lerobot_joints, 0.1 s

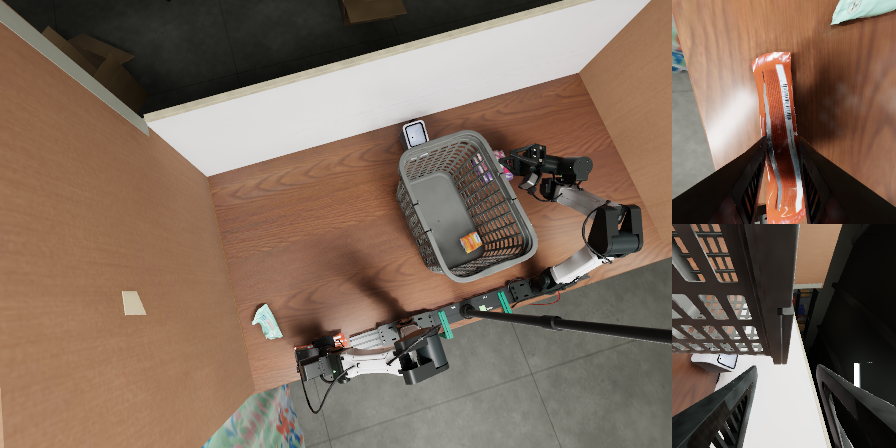R joints -12 108 57 76 -77 -66, 431 -184 276, 43 90 8, -3 -8 100, 57. L joints 89 92 48 -31 8 3, 35 565 39, 16 26 -95, 98 -12 13, 32. Camera 183 463 1190, 21 -7 -97, -29 -96 0
{"right_j1.pos": -11.8, "right_j2.pos": 108.3, "right_j3.pos": 56.5, "right_j4.pos": 75.7, "right_j5.pos": -76.9, "right_j6.pos": -65.8, "right_grip.pos": 61, "left_j1.pos": 89.1, "left_j2.pos": 92.2, "left_j3.pos": 48.3, "left_j4.pos": -30.5, "left_j5.pos": 8.0, "left_j6.pos": 2.7, "left_grip.pos": 34}

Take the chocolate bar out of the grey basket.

{"right_j1.pos": -11.8, "right_j2.pos": 108.3, "right_j3.pos": 56.5, "right_j4.pos": 75.7, "right_j5.pos": -76.9, "right_j6.pos": -65.8, "right_grip.pos": 62, "left_j1.pos": 89.1, "left_j2.pos": 90.7, "left_j3.pos": 49.2, "left_j4.pos": -30.1, "left_j5.pos": 6.8, "left_j6.pos": 3.1, "left_grip.pos": 24}
